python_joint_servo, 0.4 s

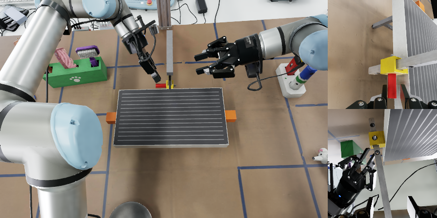R joints 79 -72 96 -81 -24 62, 580 -100 284, -3 94 -33, -99 1 12, 51. L joints -96 -143 -43 -127 60 86, 614 35 168, -63 -46 -63, -71 2 71, 22. Camera 203 -18 813, 41 4 -91, -2 -100 -6
right.servo_j([1.374, -1.263, 1.682, -1.422, -0.411, 1.087])
right.gripper.move(0.051)
left.servo_j([-1.682, -2.498, -0.743, -2.224, 1.039, 1.498])
left.gripper.move(0.022)

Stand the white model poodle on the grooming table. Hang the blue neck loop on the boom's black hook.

right.servo_j([1.195, -1.268, 1.628, -1.189, -0.828, 0.956])
left.servo_j([-1.604, -2.400, -0.819, -2.121, 1.314, 1.750])
left.gripper.move(0.042)
